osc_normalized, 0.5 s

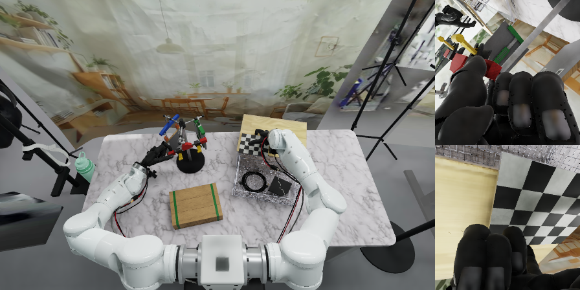R 611 -199 198, -1 69 -72, -83 40 39, 89, tips -39 -93 193, -18 -199 208, 11 -119 114, 15 -111 103, 21 -115 96. L 537 239 257, 12 -97 -19, 99 12 4, 14, tips -22 143 198, -15 154 196, -11 118 119, -7 115 105, 2 117 92. Camera -119 -7 1290, 56 2 -83, -1 -100 -3

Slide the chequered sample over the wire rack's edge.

[-0.243, -0.019, 0.214, 0.094, 0.000, -0.036, -0.94, 0.000, 0.000, 0.000, 0.000, 0.000, 0.000, 0.000, 0.000, 0.000, 0.000, 0.000, 0.000, 0.000, 0.000, 0.000, 0.000, 0.000, 0.000, 0.000, 0.000, 0.000, 1.00, 0.000, 0.000, 0.000, 0.000, 0.000, 0.000, 0.000, 0.000, 0.000, 0.000, 0.000, 0.000, 0.000, 0.000, 0.000]
